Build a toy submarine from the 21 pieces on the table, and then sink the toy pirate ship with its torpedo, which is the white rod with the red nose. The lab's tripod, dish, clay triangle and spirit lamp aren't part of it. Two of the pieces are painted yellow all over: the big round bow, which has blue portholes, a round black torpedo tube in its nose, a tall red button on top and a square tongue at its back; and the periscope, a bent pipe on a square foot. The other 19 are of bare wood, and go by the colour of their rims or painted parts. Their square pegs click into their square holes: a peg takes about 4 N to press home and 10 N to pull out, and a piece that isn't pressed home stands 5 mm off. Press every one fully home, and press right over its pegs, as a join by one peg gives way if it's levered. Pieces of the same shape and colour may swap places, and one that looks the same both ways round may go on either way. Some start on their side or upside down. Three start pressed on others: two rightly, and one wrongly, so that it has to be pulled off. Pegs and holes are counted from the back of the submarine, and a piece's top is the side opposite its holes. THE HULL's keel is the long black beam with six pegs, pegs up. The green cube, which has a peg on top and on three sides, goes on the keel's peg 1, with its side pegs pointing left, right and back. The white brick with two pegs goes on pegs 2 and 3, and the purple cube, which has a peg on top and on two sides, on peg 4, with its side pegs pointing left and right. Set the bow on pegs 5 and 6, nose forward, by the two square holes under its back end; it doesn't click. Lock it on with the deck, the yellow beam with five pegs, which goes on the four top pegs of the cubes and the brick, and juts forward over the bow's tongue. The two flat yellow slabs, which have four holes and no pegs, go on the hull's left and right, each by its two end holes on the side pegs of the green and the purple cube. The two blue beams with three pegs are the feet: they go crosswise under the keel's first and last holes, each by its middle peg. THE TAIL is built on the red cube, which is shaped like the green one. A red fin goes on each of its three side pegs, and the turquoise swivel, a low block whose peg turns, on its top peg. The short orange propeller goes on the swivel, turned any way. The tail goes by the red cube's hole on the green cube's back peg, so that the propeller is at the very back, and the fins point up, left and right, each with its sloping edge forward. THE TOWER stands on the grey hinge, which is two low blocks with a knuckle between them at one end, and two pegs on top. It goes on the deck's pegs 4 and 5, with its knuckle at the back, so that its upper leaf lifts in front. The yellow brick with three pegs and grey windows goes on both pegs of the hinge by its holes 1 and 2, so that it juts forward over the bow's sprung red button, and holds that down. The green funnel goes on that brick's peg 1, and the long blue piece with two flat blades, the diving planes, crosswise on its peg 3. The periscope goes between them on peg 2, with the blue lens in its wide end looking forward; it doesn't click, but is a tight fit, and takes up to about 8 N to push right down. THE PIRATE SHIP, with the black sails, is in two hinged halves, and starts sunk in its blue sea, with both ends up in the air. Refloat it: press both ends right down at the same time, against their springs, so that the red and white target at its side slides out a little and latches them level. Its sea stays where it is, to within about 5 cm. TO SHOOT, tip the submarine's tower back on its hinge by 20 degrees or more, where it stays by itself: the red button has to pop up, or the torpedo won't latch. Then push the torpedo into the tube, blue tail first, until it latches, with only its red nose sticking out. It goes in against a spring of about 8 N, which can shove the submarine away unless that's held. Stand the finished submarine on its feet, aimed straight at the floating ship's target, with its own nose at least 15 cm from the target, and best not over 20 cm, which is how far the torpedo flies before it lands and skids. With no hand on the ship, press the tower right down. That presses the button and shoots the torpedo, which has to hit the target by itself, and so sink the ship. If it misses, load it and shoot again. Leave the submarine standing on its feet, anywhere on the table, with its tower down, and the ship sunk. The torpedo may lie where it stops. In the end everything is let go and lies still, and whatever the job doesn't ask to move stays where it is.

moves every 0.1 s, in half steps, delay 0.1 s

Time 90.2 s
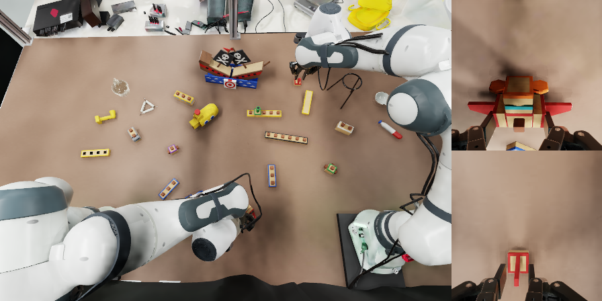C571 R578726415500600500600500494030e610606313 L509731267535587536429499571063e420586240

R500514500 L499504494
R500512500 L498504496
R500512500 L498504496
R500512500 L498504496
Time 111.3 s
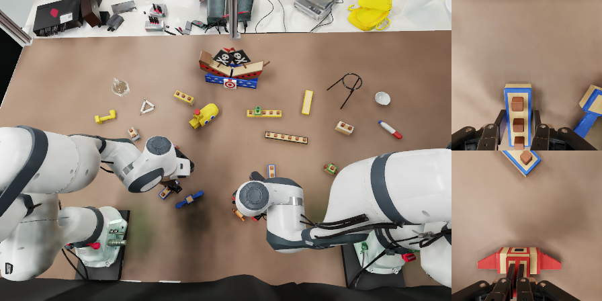C571 R509723266500600500570500429006e592575258 L428734287483597480575500433037e392569264

R513540494496500495493 L499504502500500500469
R513540494496500495493 L499504502500500500469
R513540494496500495493 L499504502500500500469
R513540494496500495493 L499504502
R513540494494500494493 L501504503
R513540494494500494493 L499504502
R513540494494500494493 L499504502
R513540494494500494493 L499504502
R513540494496500495493 L499504502
R513540494494500494493 L499504502
R513540494494500494493 L499504502
R513540494496500495493 L499504502
R513540494496500495493 L499504502
R513540494494500494493 L499504502
R513540494494500494493 L499504502
R510530495496500495493 L499504502
R507520497498500496493 L499504502
R504508498498500499493 L499504502
R500498500 L499504502
R500498500500500500518 L499504502
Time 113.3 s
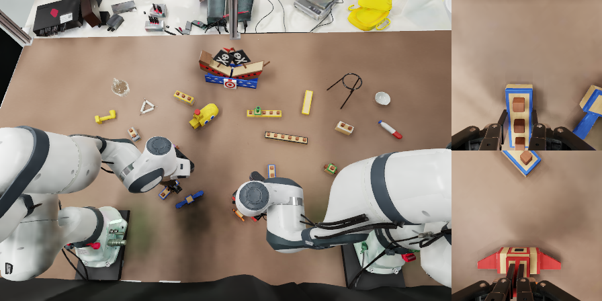C571 R509723266500600500570500429006e592575258 L428734287483597480575500433031e392570264

R500498500500500500518 L498504503
R500498500500500500518 L498504503
R500498500500500500508 L498504503
L498504503
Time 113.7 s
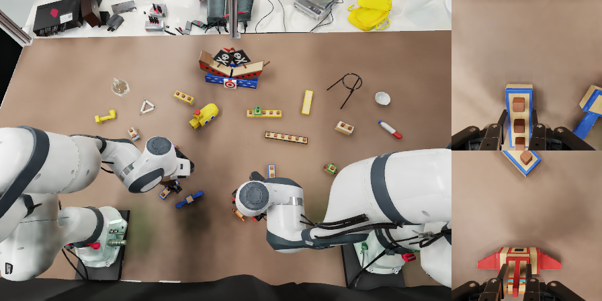C571 R509723266500600500570500429024e592575258 L428734287483597480575500433031e392570264

L498504503
L498504503
L498504503
L498504503
L498504503
L498504503
L498504503
L498504503
R500478500 L498504503
R500456500 L498504503
R510414511 L498504503
R522378521 L498504503
R551372561498502499500 L498482503
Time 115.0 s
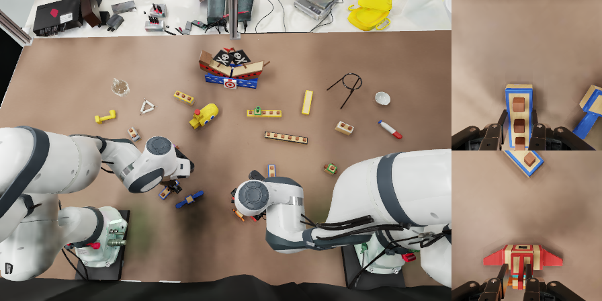C571 R508721267499600501570501428024e594574257 L428734287483597480575500433031e392570264

R580380598 L498462503
R603410628498504499500 L524432511503510499490
R620438643497506498500 L551404516501520498490
R623458642494508498500 L594402527502546497490
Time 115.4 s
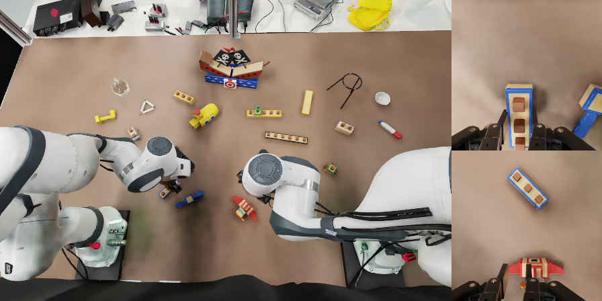C571 R515702283499600503568502427024e608568252 L429732288482597482572500430031e391569264

R619466637494508498500 L624414539503566495490
R615468633494508498500 L632442546504584498490
R610466629493508500500 L629466547503592502490
R606464627494506501500 L624488551505594508490
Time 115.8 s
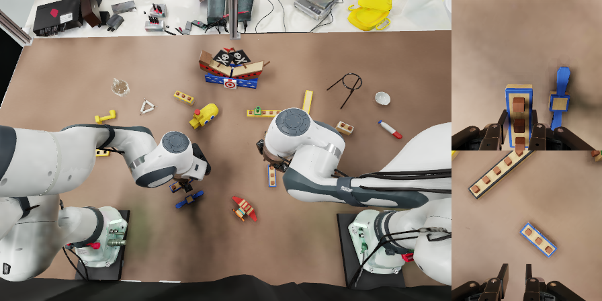C571 R532697307501600503564502423024e616566253 L447721291483598488546497411031e388568262

R603464625494506501500 L623500557505594510490
R590464615494504501500 L622512559506584513490
R580464606494502501500 L620518560505574515490
R563468588 L591534554506550513490
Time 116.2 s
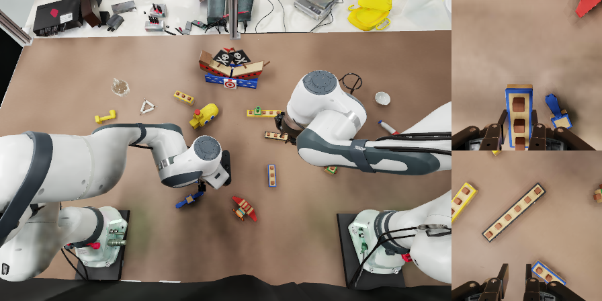C571 R547693328500600502561502421024e620566254 L466721295480598498501498400031e400573261

R552474574494500501500 L567548548504532512490
R538482555 L534550540505516510490
R530488543494498498500 L513542535505508508490
R515496524494498498500 L507520530504504505490
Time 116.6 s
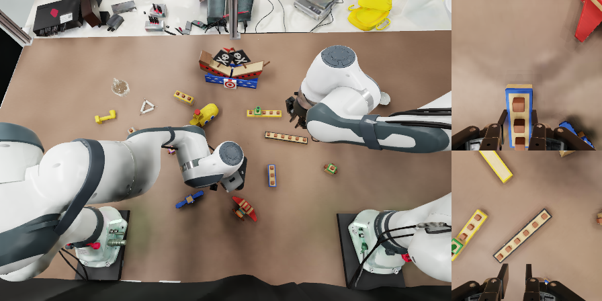C571 R556689340500600503559502419024e622566256 L475729298476597502484498401031e413580262

R506500513494496498500 L506502528
R500504504494496498500 L507488526
R499504502494496498500 L507482526
R501504503494496498500 L507482526
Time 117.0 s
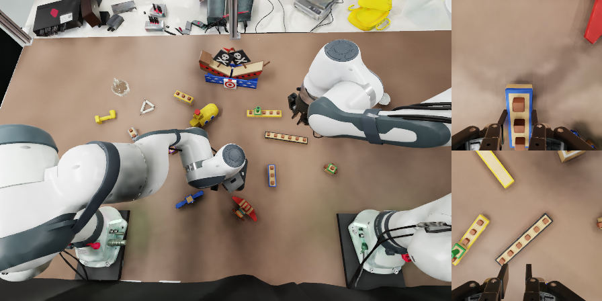C571 R557688342500600503559502419024e622566256 L475733298475597503483498401031e416583263

R501504503496496500500 L505482525
R499502502 L502484523
R499502502 L498488515
L494490506
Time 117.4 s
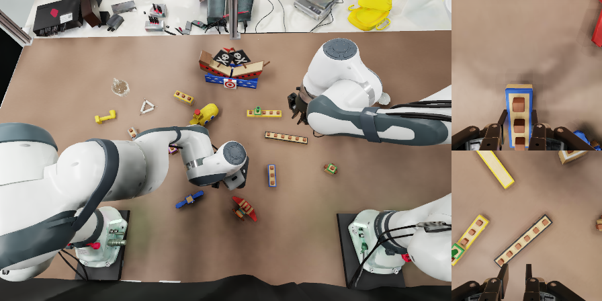C571 R557689342501600501560501420024e621566257 L477731301476597504482500402031e416583263

R495500497 L494494498
R496500495 L496494495
R496500495 L498496496
L498496496
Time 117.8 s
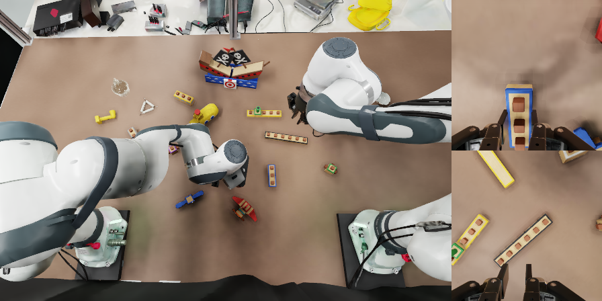C571 R557689342501600501560500420024e621566258 L476731302475597504482499402031e416583264

L498496499
hold
hold
hold
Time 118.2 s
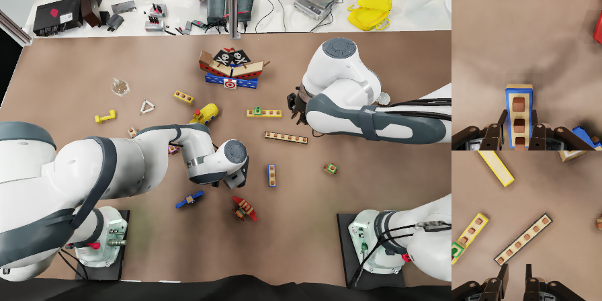C571 R557689342500600500560500420024e621566258 L476730302475597504482499402031e415582264

hold
hold
hold
hold
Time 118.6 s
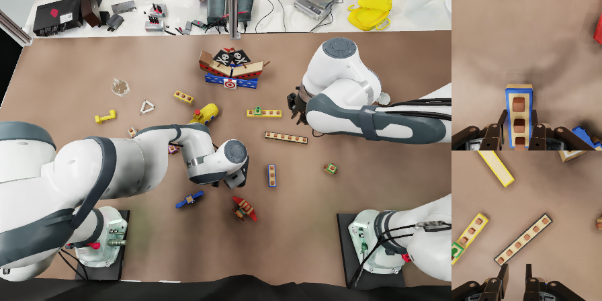C571 R557689342500600500560500420024e621566258 L476730302475597504483499402031e415582264

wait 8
L500504500
L500510500
L500514500
L503518499
L506520502
L508520503
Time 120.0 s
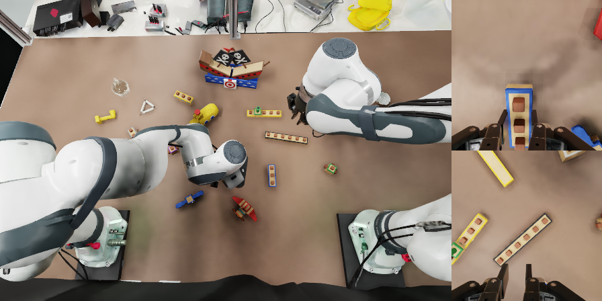C571 R557689342500600500560500420024e621566258 L475731301474596504483499402031e415582264

L508522503
L510524504
L510526504
L511526502
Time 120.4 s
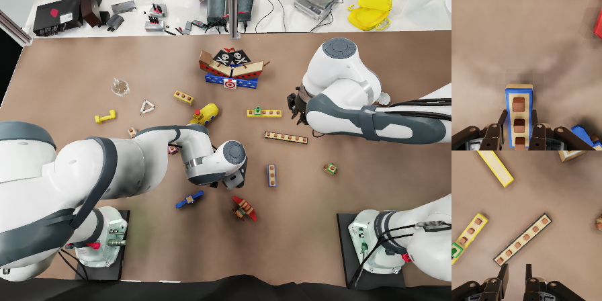C571 R557689342500600500560500420024e621566258 L475731301474596504483499402031e415582264

L512524503
L512522503
L512520503
L512518503
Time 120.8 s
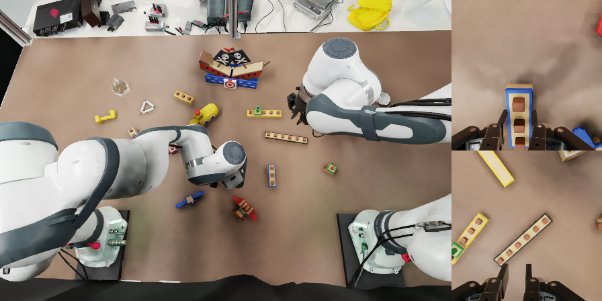C571 R557689342500600500560500420024e621566257 L474732301474596504483499402031e416583264

L512518503
L511518502
L509514501
L509508501
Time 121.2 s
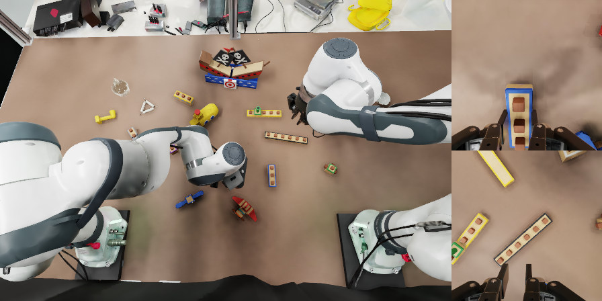C571 R557689342500600501560500420024e621566257 L475734301475597504482500402031e417584264

L509502501
L509502501
R494508484500494500531 L508500503
R485516467500488500531 L509498501
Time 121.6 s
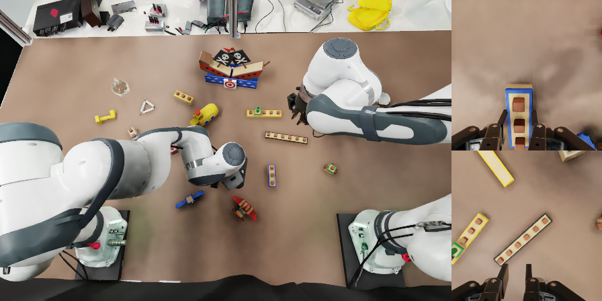C571 R557689342500600501560500420025e621566257 L475734301475597504482500402031e417584264

R471532434500468500530 L506498502501498498518
R459544405500450500517 L506498502500498500518
R448554381500430500505 L504498500500500500518
R444560369498418499500 L504498500500500500511
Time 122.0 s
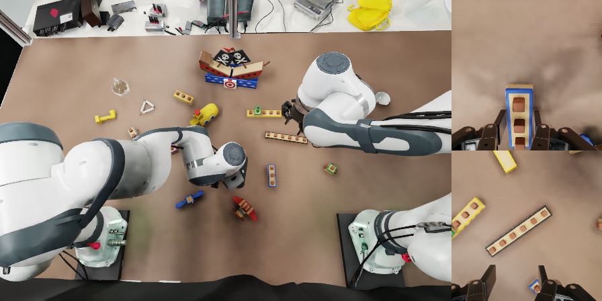C571 R554693336500600501569500428055e621566256 L475734301475597504483500401038e417584264

R445560367498412499500 L507476500
R449560372499412502500 L510452499
R453558384499420502500 L504408505500498500500
R455558395499430502500 L495366508500494500500
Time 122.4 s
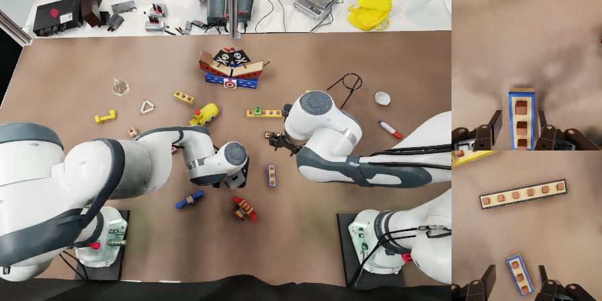C571 R545702316500600500593500463055e619566254 L477734302476597505483501402049e417584264

R463560417498448499500 L454342535500486496500
R465562432498462499500 L416332560503478492500
R474562462498478499500 L375344581505468489500
R482562484498488499500 L345364586504460486500
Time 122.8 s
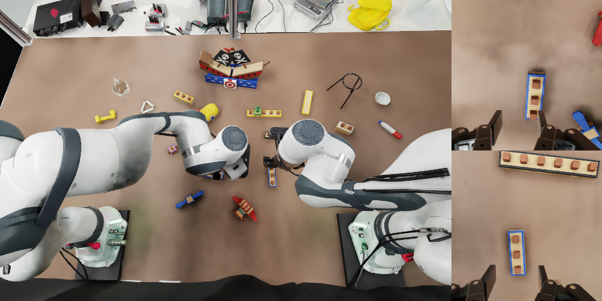C571 R540710300499600501600501494055e616566253 L477714309478598505490503401049e405576263

R489548498497492498500 L334378581502456485500
R492534502498494496500 L333388576502452482500
R492520505 L338390572500452481500
R488512507 L343392568500452481500
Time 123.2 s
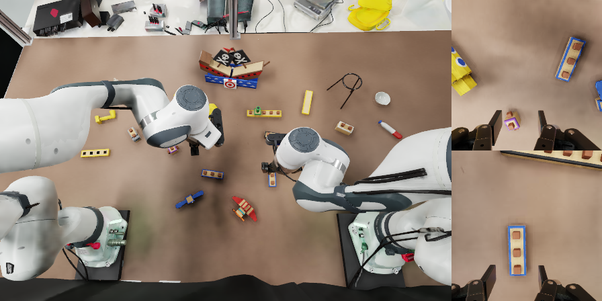C571 R539715298499600500600501496055e612567255 L460698324484599504511506401049e386568264

R488508507 L346394566497454482500
R488508507 L353396563497454482500
R488510507 L366404557498460485500
R492510505 L378414550497466486500
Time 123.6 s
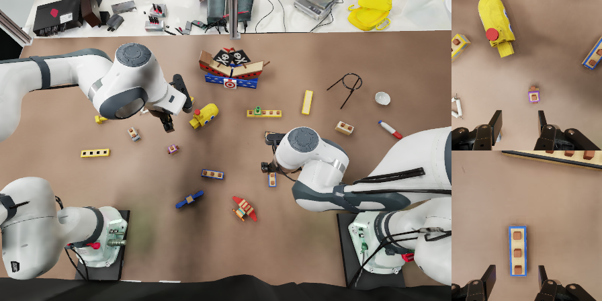C571 R539715298499600500600501497055e612567256 L436681340494600502539504408049e364565261

R495510504 L398428537496476491500
R499506502 L414438531497482493500
L436450523498490496500
R503496499 L449460517497494498500
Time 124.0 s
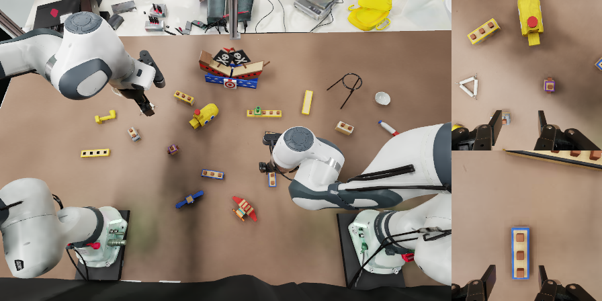C571 R537717299500600500600500498055e609568258 L422671349500600501553501415049e353565258

R504494500 L463474505
R504494500 L473484497
R504494498 L482490491
R504494498 L484492488497506501500
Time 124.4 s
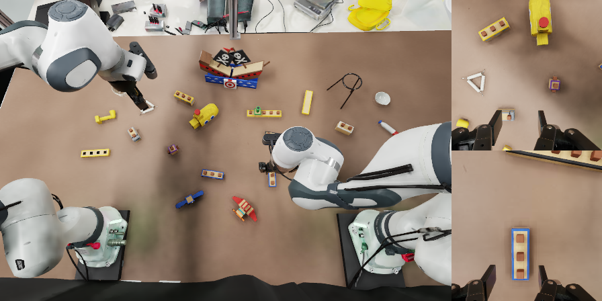C571 R537717299500600500600500499055e609568258 L419668352501600501556501417049e351566257

R504494498 L484492488497506501500
R504494498 L487490491
R504494498 L490492494
R504494498 L493494496
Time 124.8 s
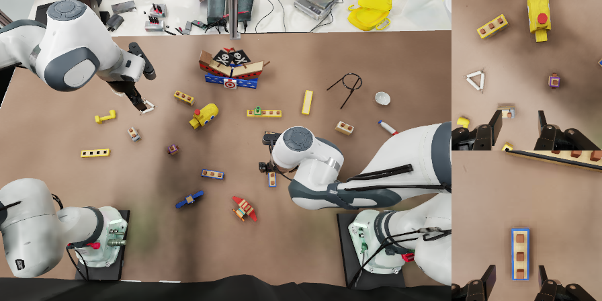C571 R537717299500600500600500499055e609568258 L417667351500600500554500416049e350566257

R504494498 L498498496
R504496498
R504498498 L502506497
R504500498 L502506497
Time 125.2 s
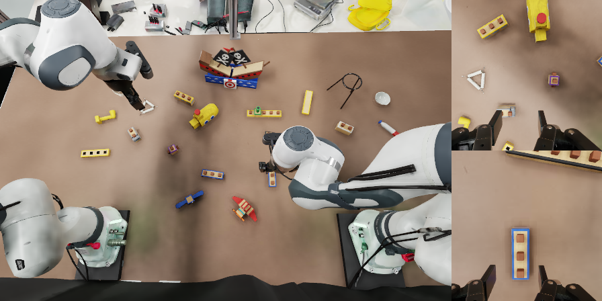C571 R537716299500600500600500498055e610568257 L416666351501600500554500416049e349566256

R504502498 L502506497
R502502497 L501506498
L503504499
hold
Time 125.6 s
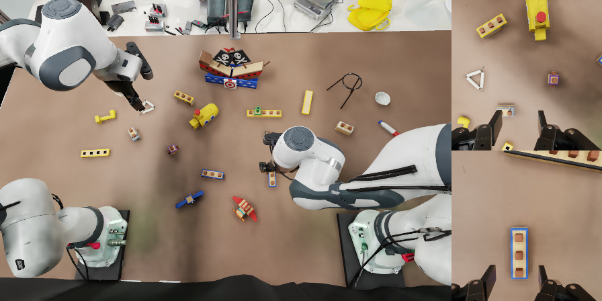C571 R538717299501600500600499498055e610568257 L416666350500600500554500416049e349566256

hold
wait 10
R499514502
R499526502
R499538502
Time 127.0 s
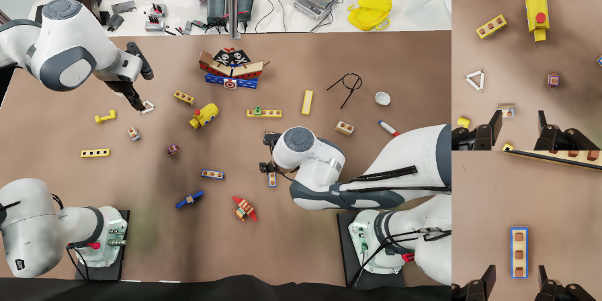C571 R538717298501600500600499498055e610568257 L417666350501600500553500416049e349566256

R499548502
R496556502
R494558506
R493558507
